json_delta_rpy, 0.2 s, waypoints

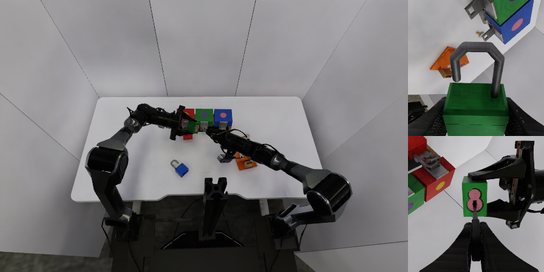R 315 -16 248, 59 73 -35, -33 61 72, 7. L 365 58 214, 11 -83 -55, 74 -31 60, 48. Camera -140 27 1003, 50 -2 -86, -1 -100 2

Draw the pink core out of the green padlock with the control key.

{"right": {"position": {"x": 4.0, "y": 5.1, "z": -2.1}, "rotation": {"roll": 0.0, "pitch": 0.4, "yaw": -0.4}, "grip": 0.00}, "left": {"grip": 0.05}}
